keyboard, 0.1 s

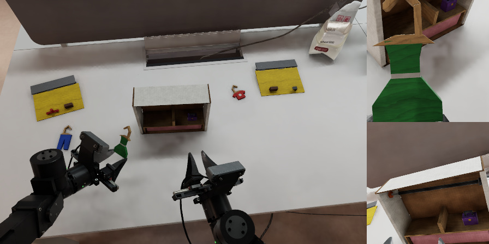R 31 573 235, -31 -3 95, 87 38 30, 31. L -178 657 271, 61 46 65, 77 -15 -62, 43. Camera 756, 0 87 50, 100 0 0

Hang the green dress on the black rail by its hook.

R> x1 L> d15 r2 i2 e3 l2 x43
